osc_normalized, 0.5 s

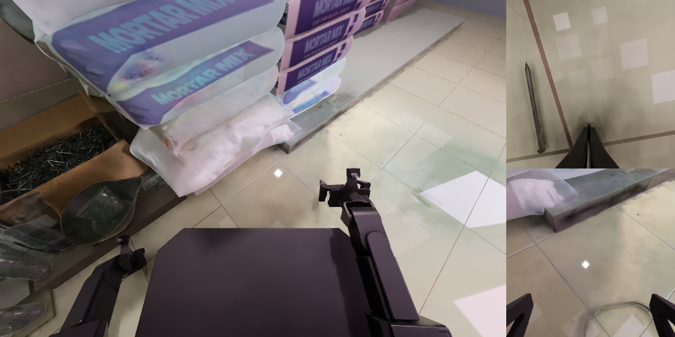R 453 -267 263, 85 -8 -52, -2 -99 13, 99. L 215 482 13, 13 6 -99, 47 -88 1, 2. Base. Camera 220 23 770, 50 0 -87, 0 -100 0

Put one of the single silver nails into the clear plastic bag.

[0.000, 0.000, 0.000, 0.000, 0.000, 0.000, -0.98, -0.092, 0.021, 0.321, 0.071, 0.010, 0.035, 1.00, 0.000, 0.000, 0.000]
